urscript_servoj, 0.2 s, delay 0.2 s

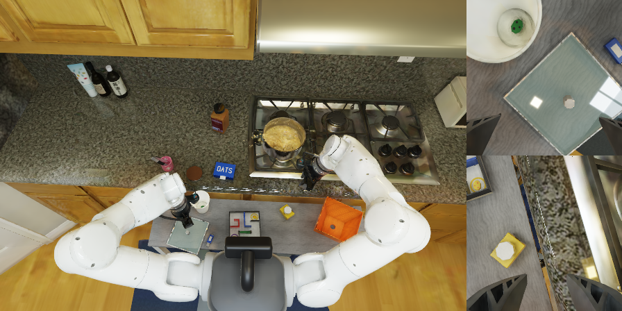R joints 72 -59 -88 -101 82 15 57, 401 -240 134, 8 25 -97, 96 -29 0, 31. L joints -87 -52 92 -133 -86 42 -34, 265 252 49, 2 -3 -100, -88 -48 -1, 83. Camera -99 27 1172, 51 2 -86, 2 -100 -1
servoj([1.2571, -1.0337, -1.5296, -1.7641, 1.4226, 0.2619, 0.9916]) # right
rq_move(162) # right
servoj([-1.5186, -0.9125, 1.6077, -2.3262, -1.4955, 0.7306, -0.5965]) # left
rq_move(2) # left

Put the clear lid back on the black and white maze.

servoj([-1.5535, -0.9466, 1.6598, -2.4037, -1.5145, 0.6986, -0.5550]) # left
rq_move(0) # left
